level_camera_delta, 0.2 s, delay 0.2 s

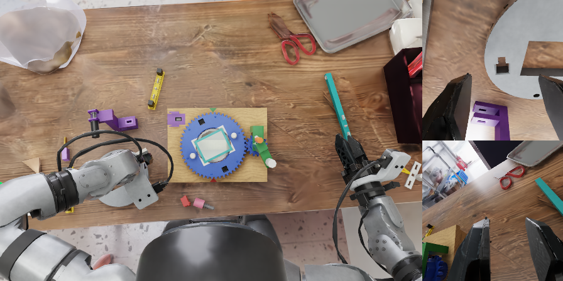R 284 608 154, -21 22 95, 84 54 6, 30. L -178 692 112, -9 98 18, -88 0 -47, 59. Camera 737, 0 97 24, 100 0 0

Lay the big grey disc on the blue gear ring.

R500500500500500500501 L502502495499502500501
